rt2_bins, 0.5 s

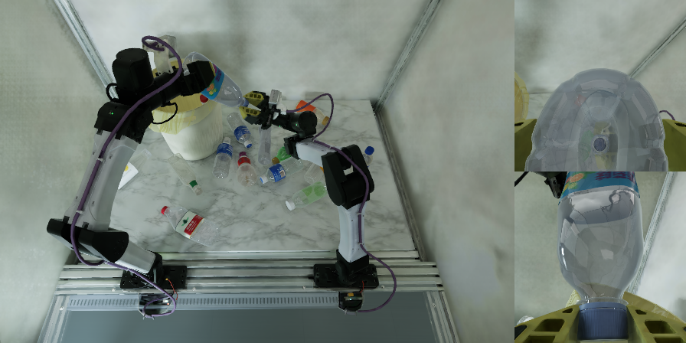R 420 15 355, 11 92 38, 92 -24 31, 29. L 403 122 490, 78 -60 -19, -44 -73 52, 79. Camera -168 -10 963, 51 -2 -86, -1 -100 1

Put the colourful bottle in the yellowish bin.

0 128 128 128 128 128 128 255 128 128 129 128 128 128 35
